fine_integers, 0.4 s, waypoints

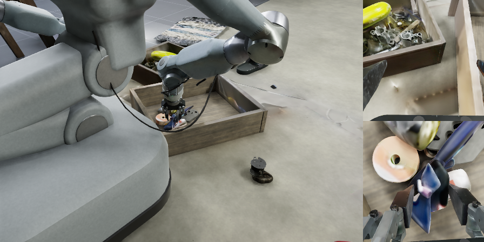R 254 8 58, 23 25 -94, 73 -69 0, 43. L 302 325 224, 79 -22 -57, -26 -97 1, 101. Camera -429 -732 775, 57 58 -59, 71 -70 0
25429,766,5764,-27241,-11707,-4791,4293,30238,32542,22428,26452,-3408,13902,10140

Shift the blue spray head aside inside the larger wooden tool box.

25382,731,5648,-27207,-11699,-4825,1012,30238,32543,22428,26452,-3408,13902,10140
